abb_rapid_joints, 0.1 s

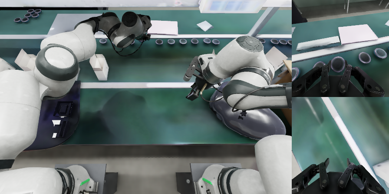R joints -91 40 84 -155 -64 147 -12, 404 -231 97, 11 18 -98, 86 -50 0, 70. L joints 8 85 -55 -52 90 147 -42, 868 24 51, 61 -14 -78, -23 -97 -1, 53. Camera 62 3 704, 46 -1 -89, -1 -100 0
T_ROB_R: MoveAbsJ [-91.2,40.1,84.4,-154.8,-64.3,147.4,-11.8], vmax, fine, tool0;
T_ROB_R: g_MoveTo 70.4;
T_ROB_L: MoveAbsJ [8.5,85.2,-54.8,-52.4,89.7,146.6,-42.0], vmax, fine, tool0;
T_ROB_L: g_MoveTo 53.4;

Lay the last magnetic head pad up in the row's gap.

T_ROB_R: MoveAbsJ [-91.1,40.1,84.4,-154.8,-64.3,147.4,-11.7], vmax, fine, tool0;
T_ROB_R: g_MoveTo 69.7;
T_ROB_L: MoveAbsJ [7.0,87.7,-54.3,-49.2,89.9,147.8,-41.5], vmax, fine, tool0;
T_ROB_L: g_MoveTo 13.5;
